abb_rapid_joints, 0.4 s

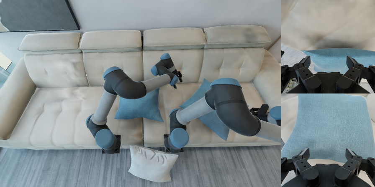R joints -278 -71 93 -83 -68 -153, 160 -754 614, 43 39 -81, 74 -66 7, 85. L joints -230 -52 76 -122 -129 -102, 466 -332 600, -41 -49 -77, 76 -65 1, 85. Camera -186 -12 1516, 53 2 -85, -1 -100 -3
T_ROB_R: MoveAbsJ [-277.9,-71.3,93.1,-83.1,-68.2,-152.9], vmax, fine, tool0;
T_ROB_R: g_MoveTo 84.5;
T_ROB_L: MoveAbsJ [-230.2,-52.0,76.2,-122.4,-129.0,-101.6], vmax, fine, tool0;
T_ROB_L: g_MoveTo 85.0;

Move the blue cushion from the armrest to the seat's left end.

T_ROB_R: MoveAbsJ [-282.1,-56.6,83.9,-80.1,-66.2,-155.6], vmax, fine, tool0;
T_ROB_R: g_MoveTo 84.6;
T_ROB_L: MoveAbsJ [-234.3,-34.0,54.5,-120.7,-132.1,-103.2], vmax, fine, tool0;
